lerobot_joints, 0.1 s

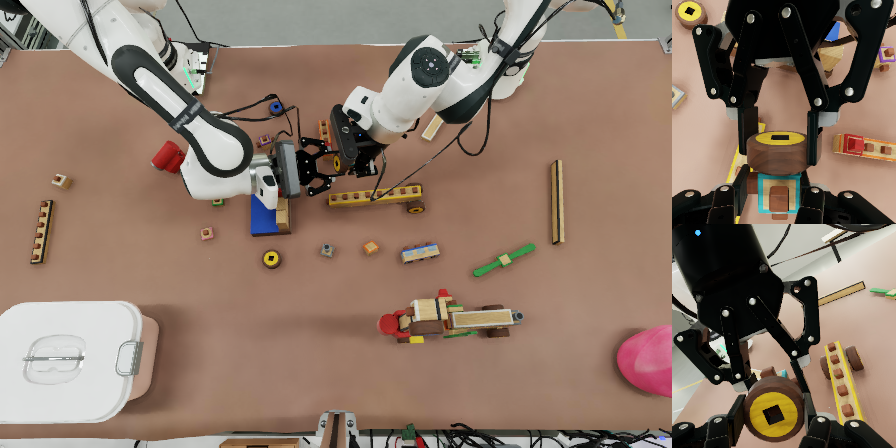R joints 1 33 39 -117 81 130 -110, 388 20 180, -30 90 -31, 86 12 -49, 52. L joints -21 14 -28 -126 -17 150 41, 384 49 169, -5 -35 -94, -96 -25 14, 43. Camera 830 28 933, -35 -2 -94, 0 100 -2
{"right_j1.pos": 0.8, "right_j2.pos": 32.9, "right_j3.pos": 38.7, "right_j4.pos": -117.0, "right_j5.pos": 80.9, "right_j6.pos": 129.8, "right_j7.pos": -110.3, "right_grip.pos": 58, "left_j1.pos": -20.5, "left_j2.pos": 14.3, "left_j3.pos": -28.1, "left_j4.pos": -125.6, "left_j5.pos": -17.1, "left_j6.pos": 149.9, "left_j7.pos": 41.0, "left_grip.pos": 48}

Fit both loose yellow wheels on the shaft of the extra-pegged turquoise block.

{"right_j1.pos": 0.7, "right_j2.pos": 32.6, "right_j3.pos": 38.7, "right_j4.pos": -117.2, "right_j5.pos": 80.7, "right_j6.pos": 129.5, "right_j7.pos": -110.2, "right_grip.pos": 14, "left_j1.pos": -20.5, "left_j2.pos": 14.2, "left_j3.pos": -28.1, "left_j4.pos": -125.5, "left_j5.pos": -16.9, "left_j6.pos": 149.4, "left_j7.pos": 41.0, "left_grip.pos": 2}
